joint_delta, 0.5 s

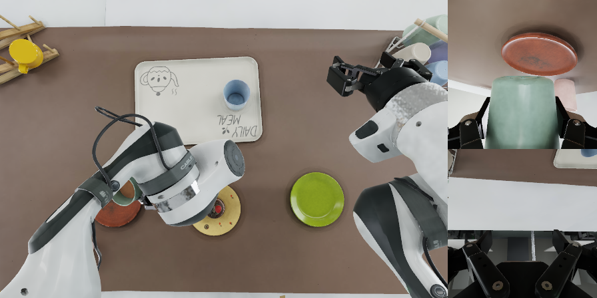R joints 28 -6 -15 -120 -19 162 -156, 674 -252 357, 74 8 -67, -9 100 2, 87. L joints -25 20 -20 -104 34 81 14, 442 229 123, -14 74 -65, -92 -34 -18, 68. Camera 443 -1 862, 12 -1 -99, 0 -100 1

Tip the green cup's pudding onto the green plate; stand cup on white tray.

R500500500500499500501501 L440486459497567552472460
